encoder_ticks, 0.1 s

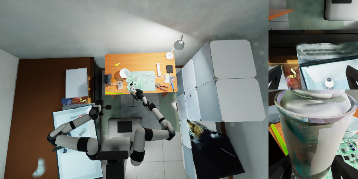R joints -7 64 -37 -111 40 -13 -20, 461 -122 113, 60 76 -25, 79 -62 0, 51. L joints -54 73 -74 -142 -7 58 -58, 302 177 147, 0 0 -100, -100 1 0, 89. Camera 212 -131 1465, 19 -1 -98, -4 -100 0
1963,2773,1631,788,2502,1902,1825,51,1437,2878,1202,432,1967,2708,1386,89

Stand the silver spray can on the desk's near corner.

1963,2773,1631,789,2501,1901,1823,10,1430,2852,1209,455,1968,2698,1373,88
